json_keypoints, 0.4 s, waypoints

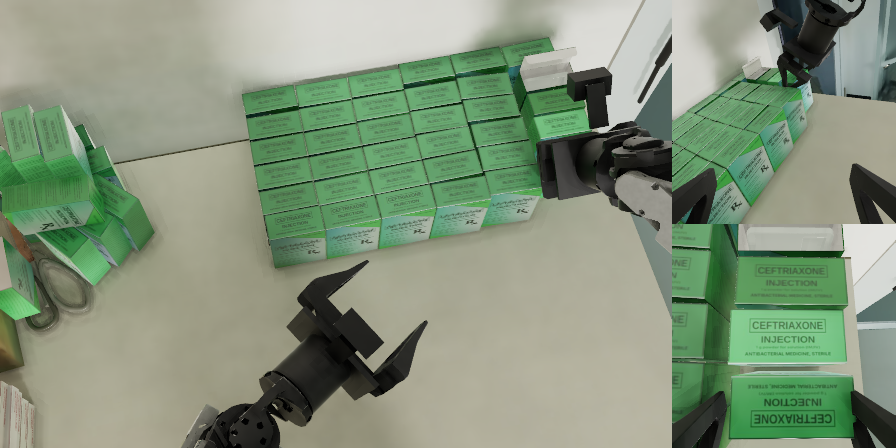R 588 -307 94, 57 -2 -82, 1 -100 3, 71. L 424 -37 178, 57 -80 -18, -82 -53 -21, 83. Camera 171 68 1002, 39 -8 -92, -19 -98 0
{"right": {"points": [519.5, -304.6, 192.9, 587.5, -261.3, 93.0, 588.1, -352.6, 95.5]}, "left": {"points": [356.1, 58.9, 199.8, 382.0, -64.8, 166.9, 466.7, -9.7, 188.8]}}

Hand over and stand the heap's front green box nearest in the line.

{"right": {"points": [508.8, -310.2, 227.7, 577.2, -266.9, 128.0, 577.8, -358.6, 130.8]}, "left": {"points": [356.0, 58.9, 199.8, 381.5, -65.2, 166.7, 467.0, -9.5, 188.9]}}
